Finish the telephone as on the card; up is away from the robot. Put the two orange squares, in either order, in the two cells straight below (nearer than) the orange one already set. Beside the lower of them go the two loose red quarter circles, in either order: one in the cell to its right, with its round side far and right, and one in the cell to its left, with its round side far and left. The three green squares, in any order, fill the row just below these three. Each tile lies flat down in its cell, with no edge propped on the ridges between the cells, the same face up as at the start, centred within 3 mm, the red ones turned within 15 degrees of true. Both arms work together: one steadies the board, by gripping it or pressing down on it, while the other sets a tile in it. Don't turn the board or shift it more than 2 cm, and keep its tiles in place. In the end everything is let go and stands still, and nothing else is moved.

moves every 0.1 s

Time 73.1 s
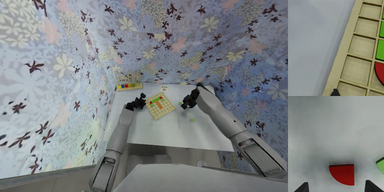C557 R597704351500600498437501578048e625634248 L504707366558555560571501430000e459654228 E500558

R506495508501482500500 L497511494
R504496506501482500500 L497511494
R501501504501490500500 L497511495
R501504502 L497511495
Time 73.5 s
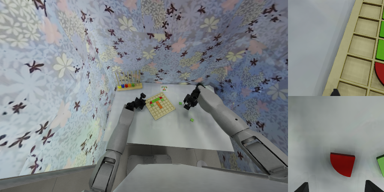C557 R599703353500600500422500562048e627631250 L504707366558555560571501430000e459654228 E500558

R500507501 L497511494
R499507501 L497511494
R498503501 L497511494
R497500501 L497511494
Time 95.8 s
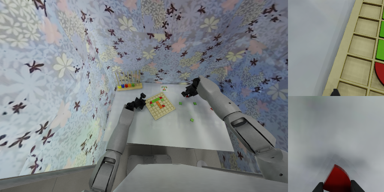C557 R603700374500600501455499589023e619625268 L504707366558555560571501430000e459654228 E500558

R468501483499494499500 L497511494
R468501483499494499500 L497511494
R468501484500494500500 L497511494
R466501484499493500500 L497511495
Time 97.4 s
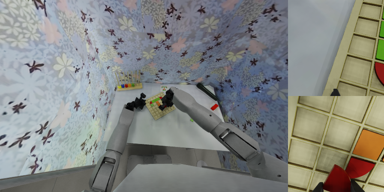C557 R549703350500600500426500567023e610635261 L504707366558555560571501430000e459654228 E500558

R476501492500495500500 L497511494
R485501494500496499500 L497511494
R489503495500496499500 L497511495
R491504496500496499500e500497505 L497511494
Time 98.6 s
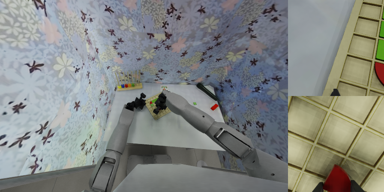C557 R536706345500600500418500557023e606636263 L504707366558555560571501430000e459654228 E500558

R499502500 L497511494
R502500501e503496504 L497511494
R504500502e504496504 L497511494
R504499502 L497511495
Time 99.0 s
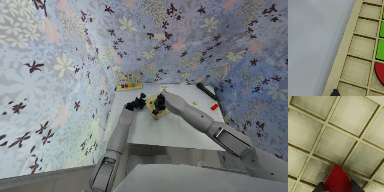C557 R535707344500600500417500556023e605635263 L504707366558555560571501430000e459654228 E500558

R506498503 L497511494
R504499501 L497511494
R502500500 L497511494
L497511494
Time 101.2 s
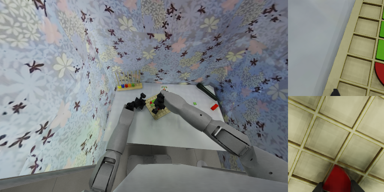C557 R535707346500600500418501557023e604635265 L504707366558555560571501430000e459654228 E500558

L497511494
L497511494
L497511495
L497511494
Re501500500 L497511494
R501500501500499500500e501499501 L497511494
R502500502e501499501 L497511494
R502500501e501499501 L497511494
L497511495
L497511494
L497511494
L497511495
L497511494
L497511494
L497511495
L497511495
L497511494
L497511494
L497511494
L497511494
L497511494
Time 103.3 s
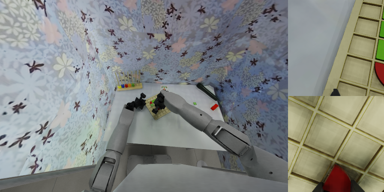C557 R535707347501600500417500556023e604635265 L504707366558555560571501430000e459654228 E500558

R500500500500499500514 L497511494
R500500501500499500511 L497511494
R500500501500500500507 L497511495
L497511494
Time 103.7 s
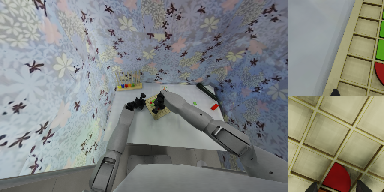C557 R535707347501600500417500555034e604635265 L504707366558555560571501430000e459654228 E500558

L497511494
L497511494
R500493500 L497511494
R501486500 L497511494
R507479501500505500516 L497511494
R512474505501510500516 L497511494
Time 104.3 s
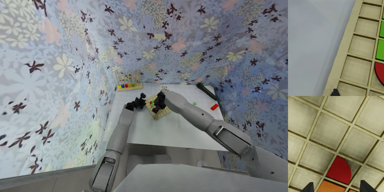C557 R536702347500600500419501559044e606634265 L504707366558555560571501430000e459654228 E500558

R523479508501515500509 L497511495
R530487506500517500500 L497511494
R534495505499518500500e521492497 L497511494
R536502503499518499500e521492497 L497511494
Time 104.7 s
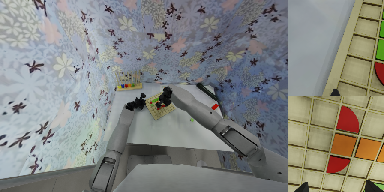C557 R546696350499600500435499576049e612632265 L504707366558555560571501430000e459654228 E500558

R538502506500517499500 L497511494
R536501508500518499500 L497511494
R535501507499518500500 L497511494
R534503504499518500500 L497511494
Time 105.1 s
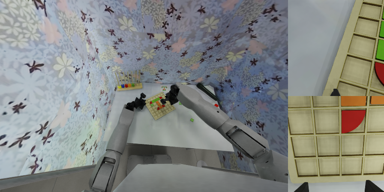C557 R559695354500600501456499590049e617630263 L504707366558555560571501430000e459654228 E500558

R534504503499518500500 L497511495
R535504504499518499500e515494496 L497511494
R535503505499518499500e514493498 L497511494
R537501507500518499500 L497511494
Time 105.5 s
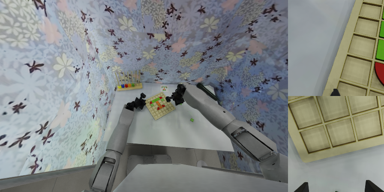C557 R572697356500600499480501598049e621629261 L504707366558555560571501430000e459654228 E500558

R535500509501518500500 L497511495
R532502507500517500500 L497511494
R520503502499511500500 L497511494
R515507499499511500500 L497511494
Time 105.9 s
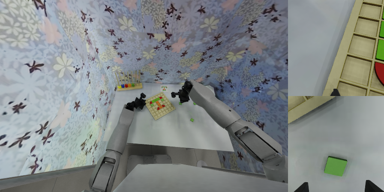C557 R583696360501600501500499600049e624628260 L504707366558555560571501430000e459654228 E500558

R514508500499512500500 L497511495
R512507501500511500500e502499499 L497511494
R509509501500511500500e501500500 L497511494
R506509500500511500500 L497511494
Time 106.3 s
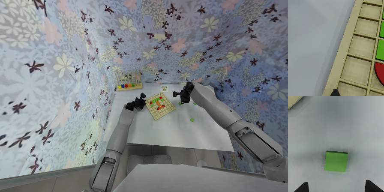C557 R587699361501600500516499599049e624628260 L504707366558555560571501430000e459654228 E500558

R505509500499510500500 L497511494
R501506499499507501500 L497511494
R498507498500503501500 L497511494
R498509498 L497511494
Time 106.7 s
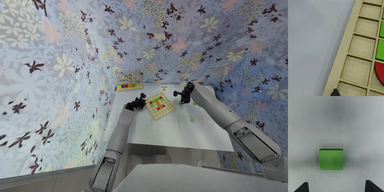C557 R589701361501600501524499597049e623629259 L504707366558555560571501430000e459654228 E500558

R498510498 L497511494
R498508498 L497511494
R498505499 L497511494
R498502499 L497511495
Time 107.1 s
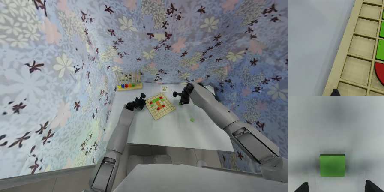C557 R589703361501600500524499597049e622630259 L504707366558555560571501430000e459654228 E500558

R498501499 L497511494
R498501499 L497511494
L497511495
L497511494
L497511494
L497511494
L497511494
L497511494
L497511494
L497511494
L497511495
R499508499 L497511495
R497515498 L497511494
R496516497 L497511494
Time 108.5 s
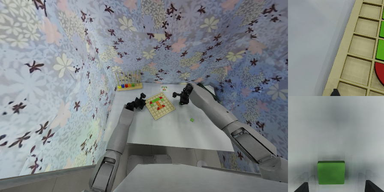C557 R588706361500600501524499597049e620631259 L504707366558555560571501430000e459654228 E500558

R497513496 L497511494
R499509498 L497511494
R501507500 L497511494
R500504500 L497511494
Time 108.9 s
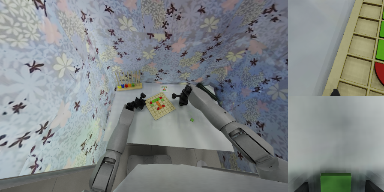C557 R588710360500600501524499597049e619632259 L504707366558555560571501430000e459654228 E500558

R500502500 L497511494
R500502500500500499468 L497511494
R500502500500500499468 L497511494
R500501502501500499480 L497510495
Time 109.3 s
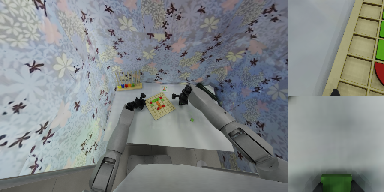C557 R587710359499600499524501597023e619632259 L504707366558555560571501430000e459654228 E500558

R502501502501500499494 L497511495
R501500501501500499494 L497511494
R501500502501500499494 L497511494
R499488501501499499504 L497511494
R497475499501498499500 L497511494
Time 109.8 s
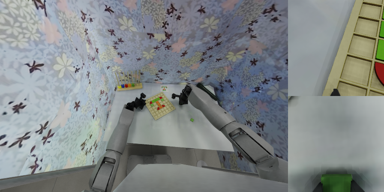C557 R586708359500600499524501597023e619632259 L504707366558555560571501430000e459654228 E500558

R485475494501493500500 L497511494
R478483490501489499500 L497511495
R471489487500487499500 L497511494
R466493486499487500500 L497511494
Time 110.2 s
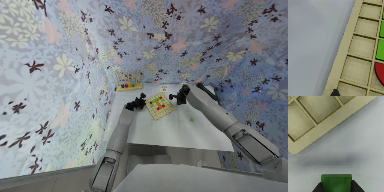C557 R577701355500600500510500600023e622630258 L504707366558555560571501430000e459654228 E500558

R466497486500488500500 L497511494
R466498487500488500500 L497511494
R477499491500492500500 L497511495
R476499491500492500500 L497511495
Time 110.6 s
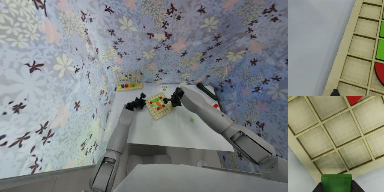C557 R565701350500600499495501600023e620632257 L504707366558555560571501430000e459654228 E500558

R472499489500490499500 L497511494
R466498486500488499500 L497511494
R474498491500492500500 L497511494
R475499492500491501500 L497511494
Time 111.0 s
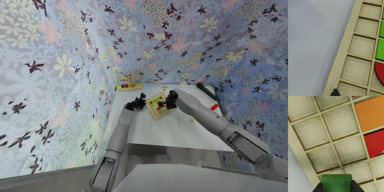C557 R554702344500600499482501598023e617633258 L504707366558555560571501430000e459654228 E500558

R476501492501489500500 L497511494
R476502492501489499500e496498508 L497511494
R481501493500493500500e498497508 L497511494
R485500497500493500500 L497511495
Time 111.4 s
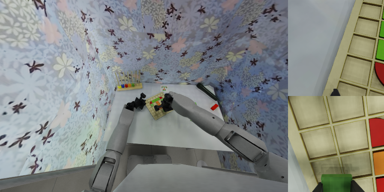C557 R546704340500600498470502595023e616633259 L504707366558555560571501430000e459654228 E500558

R489500501501492500500 L497511494
R489501500501492500500 L497511495
R490504497500493500500 L497511494
R492503498501494499500 L497511494
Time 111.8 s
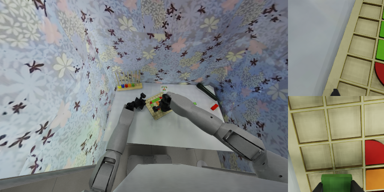C557 R542704339500600499460501592023e614633261 L504707366558555560571501430000e459654228 E500558

R496502499501497499500 L497511494
R496501500500496500500 L497511495
R495502500500494500500 L497511494
R495503500501494500500 L497511494
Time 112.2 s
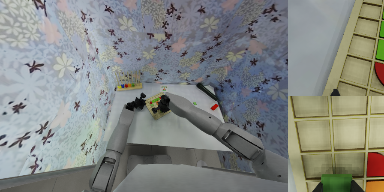C557 R540705339500600499454500589023e614633261 L504707366558555560571501430000e459654228 E500558

R494503499501494500500 L497511494
R497501500500497499500e501496505 L497511494
Re502496506 L497511494
R502497504 L497511494
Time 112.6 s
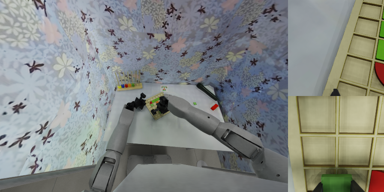C557 R539707337500600499450501586023e613633262 L504707366558555560571501430000e459654228 E500558

R502498504 L497511494
R502499502 L497511494
R502499502 L497511494
R502499502 L497511495
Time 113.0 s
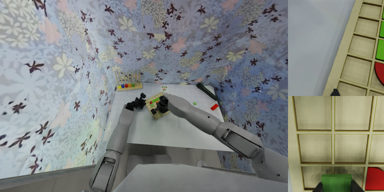C557 R539706338500600499450501587023e613632262 L504707366558555560571501430000e459654228 E500558

R502500501 L497511494
L497511494
L497511494
L497511494
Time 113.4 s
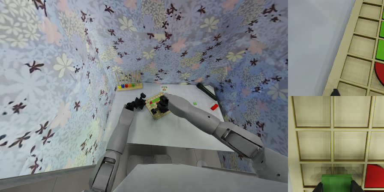C557 R539706338501600499450501587023e613632263 L504707366558555560571501430000e459654228 E500558

L497511494
L497510495
R497501501e497501501 L497511494
R492504504500501500500e492502504 L497511494
R490506505500502500500e490502505 L497511495
R489502503e492502503 L497511494
R493500500 L497511494
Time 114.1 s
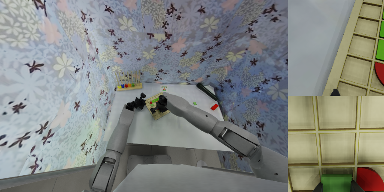C557 R538708340501600500453501588023e611633264 L504707366558555560571501430000e459654228 E500558

R496500499 L497511494
R498500499 L497511494
R498500499 L497511495
R498500498 L497511494
R498500499 L497511494
L497511494
L497511494
L497511495
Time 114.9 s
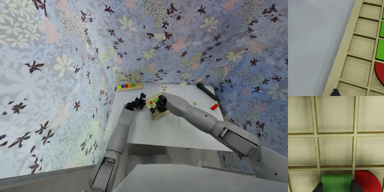C557 R537707340501600500452501588023e611633264 L504707366558555560571501430000e459654228 E500558

L497511494
L497511494
L497511494
L497511494
R500501499500500500514 L497511494
R500500500500500500511 L497511494
R500500500500500500507 L497511494
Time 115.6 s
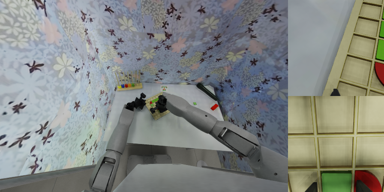C557 R537707340501600500452501588033e611633264 L504707366558555560571501430000e459654228 E500558

L497511494
L497511494
L497511494
R503487500 L497511494
R506474501 L497511495
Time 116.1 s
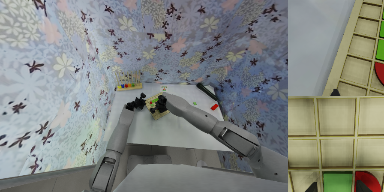C557 R536705339501600499452501587033e612632264 L504707366558555560571501430000e459654228 E500558

R518473504500502500516 L497511494
R533478512501504500516 L497511494
R538484512501505499510 L497511495
R540493508500505499500 L497511495
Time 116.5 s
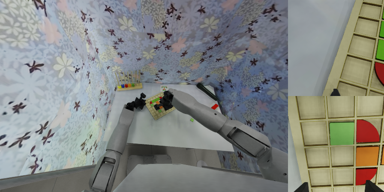C557 R547697343500600500456500590049e619629264 L504707366558555560571501430000e459654228 E500558

R539498507500504499500 L497511494
R537501507500504500500e521488497 L497511494
R539502507500505500500e521487497 L497511494
R543501508500505499500 L497511494
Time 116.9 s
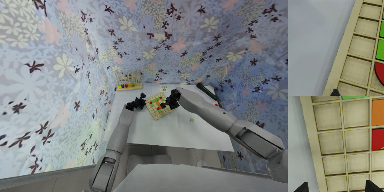C557 R559697345500600499461501592049e626625262 L504707366558555560571501430000e459654228 E500558

R542500510500505499500 L497511494
R540498511500505499500 L497511494
R540500509500505499500 L497511495
R538501508500504500500 L497511494
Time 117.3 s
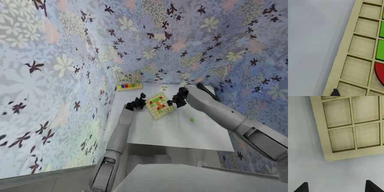C557 R573696349500600500467500594049e632622260 L504707366558555560571501430000e459654228 E500558

R540500508500505500500 L497511494
R541501508500505499500 L497511494
R540502506500505499500 L497511494
R539501507500505500500 L497511494
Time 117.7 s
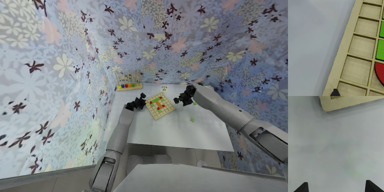C557 R587696353500600500473500596049e636619259 L504707366558555560571501430000e459654228 E500558

R540501507500505500500 L497511494
R540501508500505499500 L497511494
R540501507500505499500 L497511494
R539500507500504500500 L497511494
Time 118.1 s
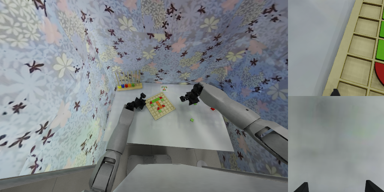C557 R601697356500600500479500598049e639616258 L504707366558555560571501430000e459654228 E500558

R539499508500504500500 L497511495
R540500508500505499500 L497511494
R536502508500505499500 L497511494
R530501508500504500500 L497511495
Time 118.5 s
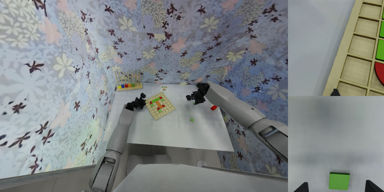C557 R615698358501600499484501599049e641615257 L504707366558555560571501430000e459654228 E500558

R521499507500503500500 L497511494
R516503505501503500500 L497511494
R512506504501504500500 L497511494
R510508502500503500500 L497511494
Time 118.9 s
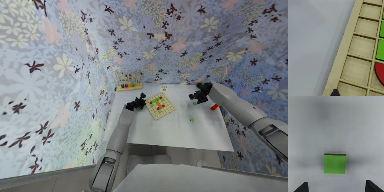C557 R621700360501600500489500599049e641614258 L504707366558555560571501430000e459654228 E500558

R509507502500503500500 L497511494
R505506502 L497511494
R502506502 L497511494
R501507501 L497511495
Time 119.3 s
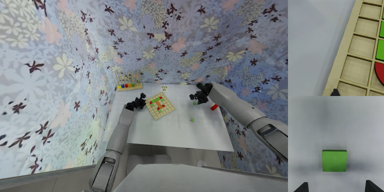C557 R623702361501600500491500600049e640615259 L504707366558555560571501430000e459654228 E500558

R500508501 L497511494
R500507500 L497511494
R500503500 L497511494
L497511494
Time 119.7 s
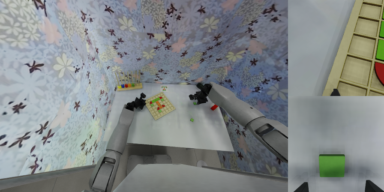C557 R623704361501600500491500600049e639616259 L504707366558555560571501430000e459654228 E500558

L497511494
L497511494
L497511494
L497511494
L497511494
L497511494
L497511494
L497511494
L497511494
L497511494
L497511494
R498508498 L497511494
R497516495 L497511494
R497516495 L497511494
R496515494 L497511494
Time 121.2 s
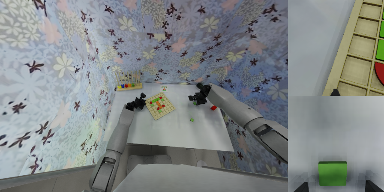C557 R623708360501600501491499600049e638617259 L504707366558555560571501430000e459654228 E500558

R498511497 L497511495
R500508500 L497511494
R500505500 L497511494
R499503499 L497511494
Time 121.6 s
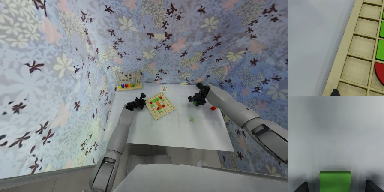C557 R623710360500600500491500600049e637618259 L504707366558555560571501430000e459654228 E500558

R499502500500501500467 L497510495
R499502500500501500467 L497511494
R499502500500500500480 L497511494
R498502501501500500494 L497511494
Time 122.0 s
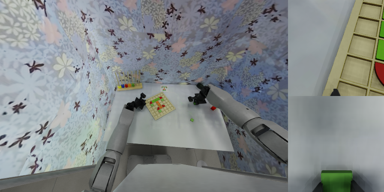C557 R623710360500600499491501600023e637618259 L504707366558555560571501430000e459654228 E500558

R498502501501500500494 L497511494
R499502502501500500494 L497511495
R497490501501500500504 L497511494
R496478501 L497511495
R484475495499498500500 L497511494
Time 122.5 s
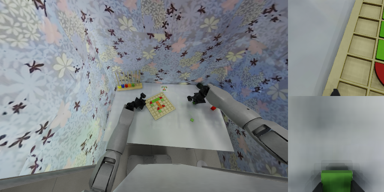C557 R620706360500600501491499600023e638617258 L504707366558555560571501430000e459654228 E500558

R477479491498497500500 L497511494
R476484491498497500500 L497511494
R472492490498496500500 L497511494
R469498488498495499500 L497511494
